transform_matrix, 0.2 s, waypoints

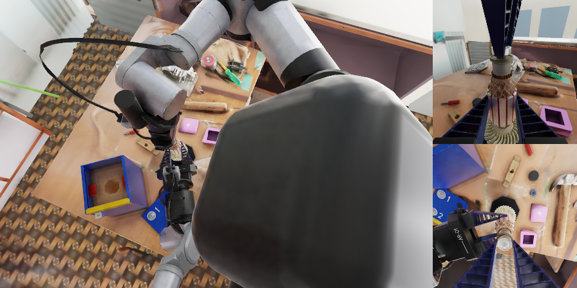R 328 -182 214, 10 2 -99, 18 -98 0, 27. L 330 -184 137, 42 -91 0, -91 -42 1, 38. Camera 131 17 889, 9 -31 -95, -96 -29 0
right matrix: 0.979 0.175 0.104 0.328 0.174 -0.985 0.021 -0.182 0.106 -0.003 -0.994 0.214; gripper: 0.027
left matrix: 0.007 -0.908 0.418 0.330 0.001 -0.418 -0.908 -0.184 1.000 0.007 -0.002 0.137; gripper: 0.038

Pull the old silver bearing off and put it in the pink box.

right matrix: 0.980 0.171 0.103 0.328 0.169 -0.985 0.019 -0.182 0.105 -0.001 -0.995 0.228; gripper: 0.000
left matrix: 0.011 -0.909 0.416 0.330 0.003 -0.416 -0.910 -0.184 1.000 0.011 -0.002 0.137; gripper: 0.000
